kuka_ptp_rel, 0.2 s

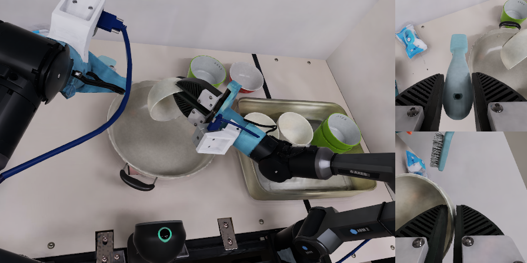R joints 41 80 -24 0 -47 -75, 301 -16 221, 74 67 -6, 23 -16 96, 9. L joints -26 60 -69 2 61 -2, 271 172 295, 63 -26 -73, -38 -92 0, 30. Camera -107 193 734, 48 -35 -80, -18 -94 30

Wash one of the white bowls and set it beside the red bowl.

R: PTP_REL {A1 0.20, A2 0.05, A3 1.62, A4 0.11, A5 -3.54, A6 -1.28}
R: GRIP(0.0)
L: PTP_REL {A1 0.06, A2 0.02, A3 -0.07, A4 -0.04, A5 -0.01, A6 0.07}
L: GRIP(0.0)
